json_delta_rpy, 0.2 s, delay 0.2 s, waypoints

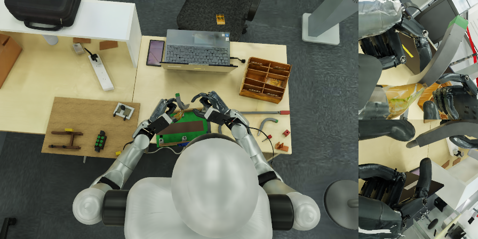R 398 1 287, -2 96 -29, 85 17 50, 25, tips 27 110 125, 18 141 135, 2 107 74, -19 110 78, -39 109 74. L 382 42 303, 9 -99 -13, -98 -6 -20, 12, tips 56 -117 110, 55 -137 127, 28 -105 67, 7 -114 72, -12 -119 68. Camera -21 46 1323, 33 1 -94, 3 -100 0

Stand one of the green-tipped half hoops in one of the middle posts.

{"right": {"position": {"x": -39.1, "y": -31.1, "z": -30.0}, "rotation": {"roll": -3.3, "pitch": 7.6, "yaw": 4.5}, "grip": 0.66, "thumb": {"thumb_x": -2.7, "thumb_y": -9.2, "thumb_z": 4.8}, "index": {"index_x": 0.3, "index_y": 17.5, "index_z": 2.9}}, "left": {"position": {"x": -20.0, "y": -0.6, "z": -60.0}, "rotation": {"roll": 9.0, "pitch": 14.7, "yaw": 1.7}, "grip": 0.00, "thumb": {"thumb_x": 0.0, "thumb_y": 0.2, "thumb_z": 0.2}}}
